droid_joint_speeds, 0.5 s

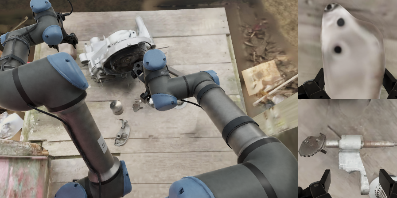R joints 103 -82 118 -126 -90 -35, 430 -20 88, 0 0 -100, 74 -67 0, 74. L joints -66 -134 -75 -61 90 12, 727 440 16, -1 1 -100, 20 -98 -1, 83. Camera 72 1 979, 35 0 -94, 0 -100 0

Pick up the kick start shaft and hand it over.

[0.00, 0.15, 0.10, -0.25, 0.00, 0.01, 0.15, 0.00, 0.07, 0.05, -0.11, 0.01, 0.00, 0.00]
